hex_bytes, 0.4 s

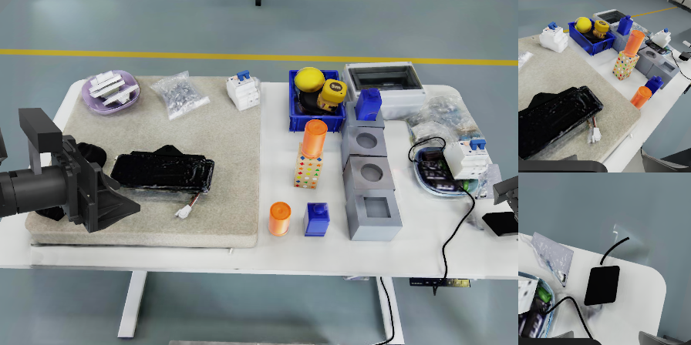R 496 586 290, 45 86 23, 26 12 -96, 74. L -225 469 271, 71 48 52, 68 -24 -69, 74. Camera 687, 0 82 57, 100 0 0

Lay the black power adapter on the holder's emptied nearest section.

83B7ED9017CC801848000800800800800800800000
